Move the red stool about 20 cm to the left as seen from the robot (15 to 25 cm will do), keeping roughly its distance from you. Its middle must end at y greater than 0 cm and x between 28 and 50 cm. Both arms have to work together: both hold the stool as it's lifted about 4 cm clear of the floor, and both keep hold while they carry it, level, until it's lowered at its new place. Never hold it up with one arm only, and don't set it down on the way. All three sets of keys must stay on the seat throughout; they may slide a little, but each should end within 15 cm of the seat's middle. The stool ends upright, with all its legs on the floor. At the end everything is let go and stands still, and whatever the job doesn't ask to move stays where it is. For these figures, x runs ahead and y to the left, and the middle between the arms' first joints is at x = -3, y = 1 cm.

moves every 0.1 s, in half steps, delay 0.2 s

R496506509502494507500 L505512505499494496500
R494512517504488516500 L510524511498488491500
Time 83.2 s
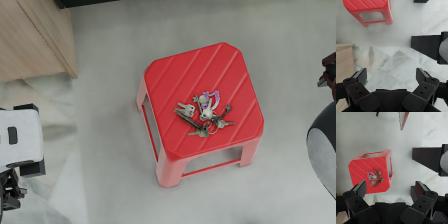C577 R564683291500600500514500401085e581599174 L438684270501600499517499401085e457599154

R487524534510480527500 L519548521496476483500
R481536543511474538500 L525570531494468476500
R474552553511470544500 L527590538493462471500
R471560559511470546500 L528602542489462470500
R476554545506478533500 L521582532491470477500
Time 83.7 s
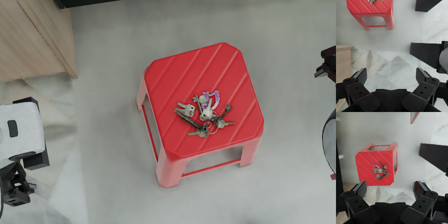C577 R563684296487599506522508403085e583599175 L441688272509600499526497403085e456598158

R477556550506480533500 L523582533491470477500
R473556555508480533500 L528582536492468475500
R476546545507484529500 L524564529493474480500
R480552553509486529500 L527572530491472479500
R478554560510488532500 L530578535489468477500
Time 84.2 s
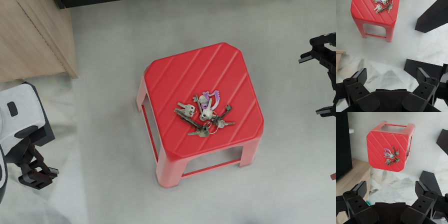C577 R559691305463592510532522408085e590596185 L445702278524597498542487410085e453593172

R482544553508490525500 L525564531492474482500
R485552560510492525500 L525574533490472481500
R482556570511492528500 L528580536489470479500
R485548560511494521500 L523564533490476481500
R489560565512496519500 L522572537490476481500
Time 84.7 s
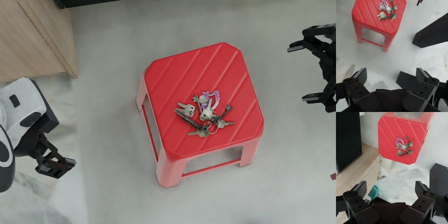C577 R555698313444582514532536412085e592593198 L449714282537593499554477419085e450591185

R487566573515498522500 L523580541489474477500
R490556562512498518500 L518566536492480482500
R494566564513498516500 L516576535490480481500
R490570570514500518500 L519582540491476479500
R490560562513500516500 L516570535494480482500
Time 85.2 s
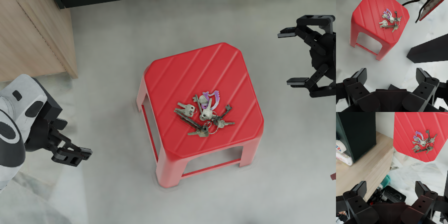C577 R552706322431569521525550417085e588592215 L454725286550587500563464431085e448592201

R494574563514500512500 L516578535492480482500
R495582567515502512500 L515582537490478481500
R495572561514502512500 L514572535492480483500
R499584560515502512500 L516576533488480481500
R503590563517504513500 L522580535489480477500
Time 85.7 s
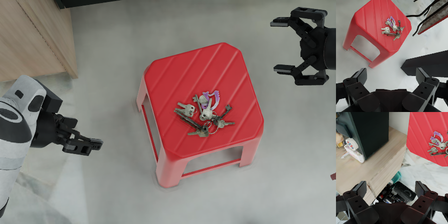C577 R550715332423556529515561422085e575595234 L458736291560580505568453443085e447596217

R502584556518504511500 L523570531491482477500
R505594553518504509500 L521574530490482475500
R503600552520502509500 L521578532490480473500
R502592548518502511500 L519570532492482475500
R507600543518502509500 L519574532492482473500
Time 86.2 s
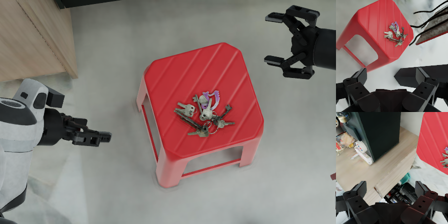C577 R549727341420546538507570429085e564604252 L461748295568573508568441456085e446603232

R511606538520500509500 L518576534490480473500
R512600534521500507500 L519570532492480473500
R516606527523498508500 L519574532493480471500
R520608520523498506500 L521574532493480471500
R521606516523498506500 L521572532493482471500
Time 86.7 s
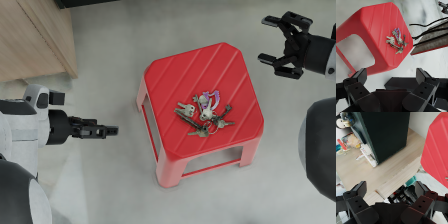C577 R550742346418537543503579439085e560618268 L464760299576563513564429469085e442613246

R523608506523496506500 L519574532493482471500
R525608500524494504500 L519574532493482471500
R526608496524492504500 L519574532491480471500
R527608490524490504500 L519574532491480471500
R528608487526488503500 L521572532490480468500
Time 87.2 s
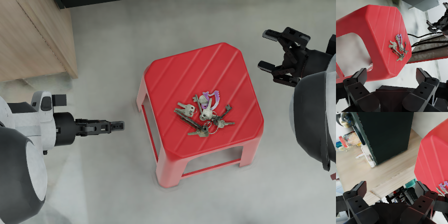C577 R554759346416529545502586450085e563635280 L468771303583552518555419481085e437627256

R528608480526486503500 L521570532490480468500
R520584487520488503500 L515554529492484475500
R517582482518486503500 L513554528492484475500
R516584479518482503500 L513552528490482475500
R515590473520478501500 L517556531490482473500
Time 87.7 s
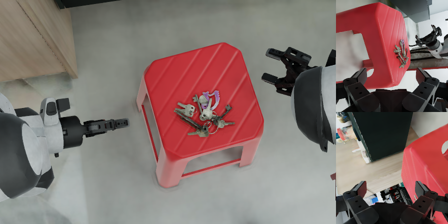C577 R559775342413523544505592462085e569653288 L471783306588541523544411490085e431642263

R513578472516478502500 L514548526492484475500
R514584469520472501500 L518562527491482471500
R512588468524466502500 L521574530488480466500
R509592471525462500500 L526580534489480464500
R506594475525458500500 L529584532488480466500
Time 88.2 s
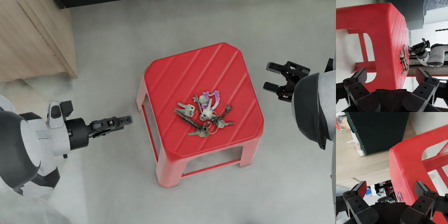C577 R562788338409521537511596473085e573667291 L474791309591531528533406498085e427656266

R502590478522460502500 L533574533492484475500
R499582481520460503500 L535562532496488483500
R485560486516464502500e541580486 L541536535499492489500
R472540487514466502500e530554489 L544514536498494491500
R463520492512474503500 L545502534498496493500
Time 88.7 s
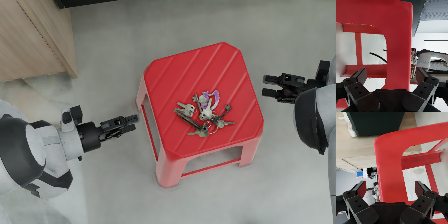C577 R562802335404519520517598489085e578683290 L480804312592520533519402505085e425673267

R463510499510480501500 L543500527
R470508496508484500500 L534506521
R475510492504488499500 L529510516
R478512490504490499500e513500499 L526512513
R478512488502492499500e515498500 L524512512
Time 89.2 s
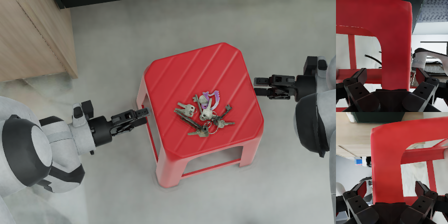C577 R556804336402517510516599496085e580688289 L486803316593516534515401505085e426677268

R480508491502494499500 L522512512
R483500496 L524512512
R486496497 L524512512
R488494497 L522512512
R493494496e518486501 L516512510
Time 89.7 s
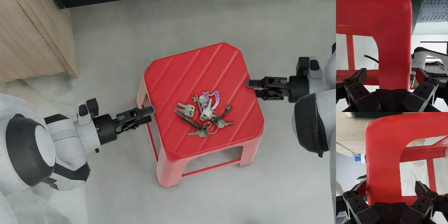C577 R552806335402517507517598497085e579688289 L490803317593516534515401505085e428676268

R495494495e518486501 L510514509
R499494496 L507514506
R503492497 L507514506
R503492495 L507514506
R503494495 L507514506
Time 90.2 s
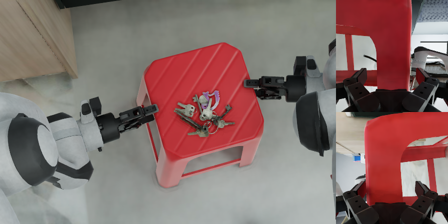C577 R550806335402518506517598498085e579688289 L491803318593516534515401505085e429677268

R501494494 L507514506
R500494494 L507512506
R500494494 L505510503
R501494494 L503506503
R501494494
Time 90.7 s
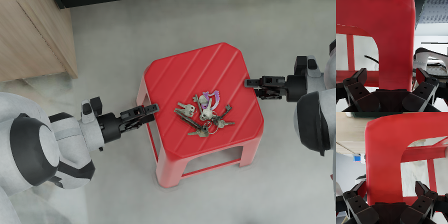C577 R551806335402518507517598498085e580688289 L492804319592517535516401506085e429677268

R501494494
R501494494
R501494494
R501494496
R500494498
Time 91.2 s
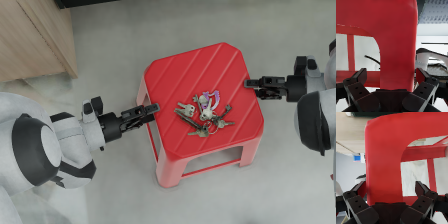C577 R551806335402518506518598498085e580687289 L492805319592517535516402507085e429678269

R500496498
R499498496
R499500496
R499502496
R499502496
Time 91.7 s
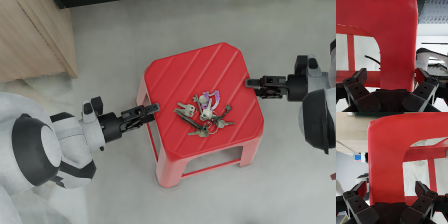C577 R551805335402517506517598499085e582686289 L492805319592517535516402507085e429678269

R499500496
R499500496
R499500496
R499500496
R503494497500500500460 L502492500502500500460
R505488497500500500460 L506486501502500500460
R506486500500500500460 L506486501502500500460
R506490500500500500460 L504490499500500502460
R501502496499498498460 L500500492498500508460
R497502497499498498460 L499500489498500510460
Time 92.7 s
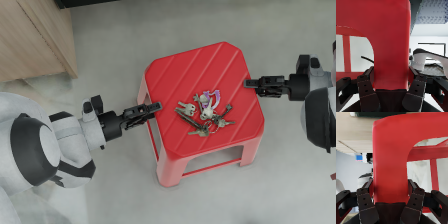C577 R552803335402516506516599499057e582685290 L493802320593514535513401505056e429677268

R497502497499498498460e506494500 L498500491498500508460
Re508494500 L498500491498500508490
R497492497 L498490491498502508490
R497480497 L498478491498502508490
R497464497 L498462491498502508490
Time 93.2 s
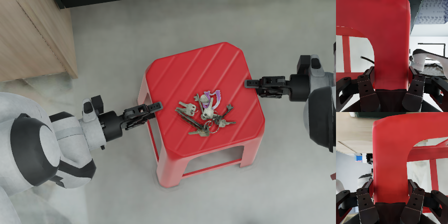C577 R552803335402516507516599499057e583684290 L493802320592514536513401505056e429677268

R497446497 L498444491498502508490
R496436499 L498432491498502510490
R496430501 L496426493498500510490
R494438500 L494436492498500510490
R492450498 L494448490498500508490
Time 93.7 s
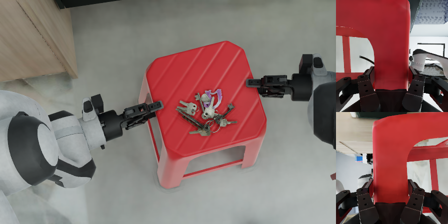C577 R553799335402517507517599498057e584680290 L493798320593514535512401506056e429674269

R492466498 L493464488498502508490
R493478496 L493476488498502508490
R492484498 L493482488500500508490
R492486498 L493486488500500508490
R492486500 L494484490500500508490
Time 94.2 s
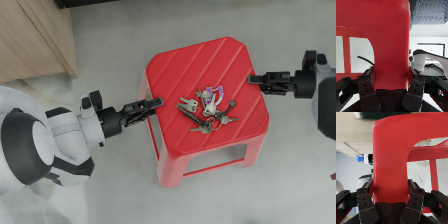C577 R553793335402516508516599498057e584674290 L493792320592514535513401506056e429667269

R492486500 L494484490500502508490
R491484502 L494484492500502508490
R491484502 L494484492500502508490
R491484502 L494484492500502508490
R491484502 L494484492500502508490
R491484502 L494484492500502508490
R493486502 L494486492500502508490
R496488501 L496488491500502506490
R498494500 L500492494
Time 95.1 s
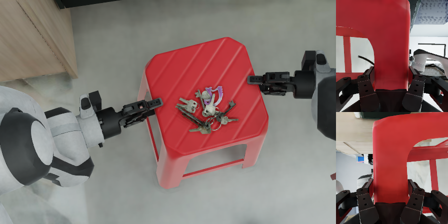C577 R552793335402517507516599498057e583674290 L493792320592516535514401507056e429666268

L503496495
R505504497 L505500495
R507504498 L507502496
R506504500 L507502498
R504504501 L504502499
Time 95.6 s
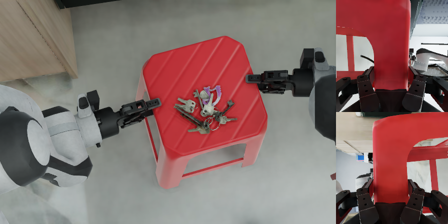C577 R551791335402517506517599498057e582672291 L492790319592519535517402508057e429662268

R504504501
R501504502
R501504502
R488504499 L488502497
R474504497 L474502495
R446506492 L447502490
R420504490 L419502487
R400504489 L399500484
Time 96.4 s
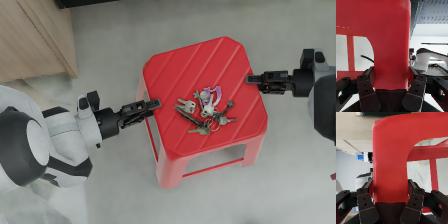C577 R550791334402517505517599498057e581672291 L491790318592519535517402507057e428662268

R392502487 L390496484
R398500488 L396494486
R404498490 L402492489
R407498491 L405492492
R413498492498506500490e478478496 L410492496
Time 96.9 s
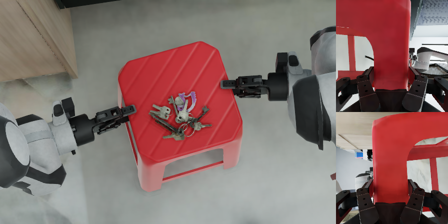C577 R533792331401517503517599500057e572670291 L474791315591519536518402507058e421663265

R411498492498506500490e478480496 L408492495
R409500491498506500490 L404492494499504496490
R419500494498508500490 L417492495500504494490
R423502493498508500490 L419494494500502494490
R425504493498506500490 L421498494500502494490
